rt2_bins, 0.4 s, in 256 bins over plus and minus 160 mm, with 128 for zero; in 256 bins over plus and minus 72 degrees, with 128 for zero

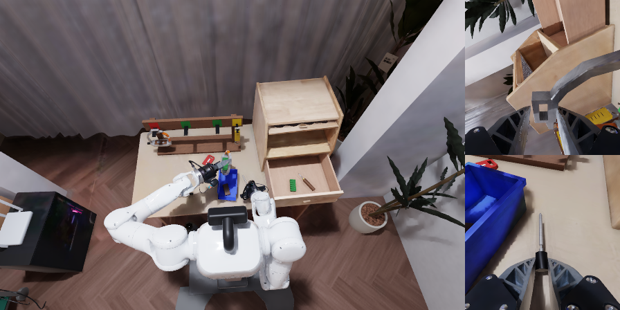R 378 -125 26, 67 22 -71, 31 -95 -1, 14. L 438 -10 260, 48 -87 -5, 34 24 -91, 26. Camera -148 -15 1333, 50 -2 -87, -6 -100 -1

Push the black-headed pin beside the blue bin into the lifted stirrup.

0 110 158 169 146 107 145 255 146 161 135 96 123 166 255
